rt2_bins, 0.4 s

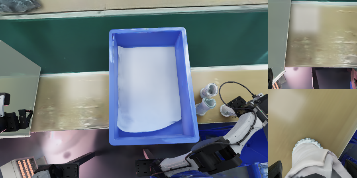R 269 -684 99, 21 -32 -92, -85 -53 -1, 76. L 270 294 315, 46 -1 -89, 2 -100 2, 98. Camera 179 -148 965, 25 -1 -97, -5 -100 0

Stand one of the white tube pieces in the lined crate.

0 128 128 129 129 128 127 204 128 128 128 128 128 128 0
